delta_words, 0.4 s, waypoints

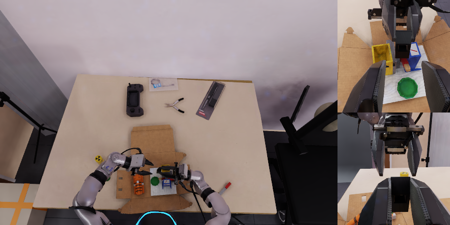R -20 946 228, -96 -25 10, 11 0 99, 17. L -65 940 233, 86 50 -11, -12 -2 -99, 35. Camera 1098, 1 87 48, 100 -2 0

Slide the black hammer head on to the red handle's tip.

R up 1 tipaway 0 close 16 L right 12 down 9 near 1 tipaway 0 open 2
